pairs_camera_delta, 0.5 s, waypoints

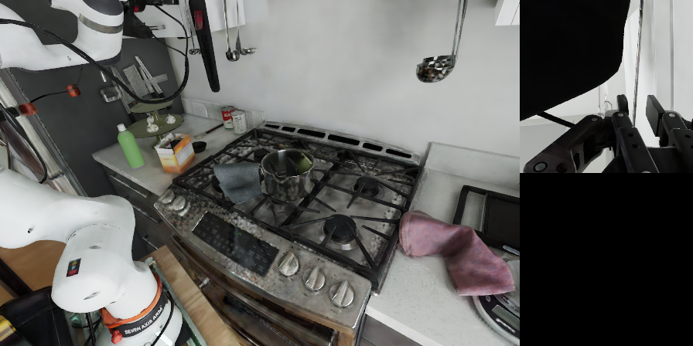R -281 -555 817, 60 -40 69, -80 -36 49, 23. Camera 583, -10 -82 -56

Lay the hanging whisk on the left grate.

position x=+27 y=-38 z=+39 rotation rx=+0.3 ry=-1.2 rz=-0.4 grip=+1
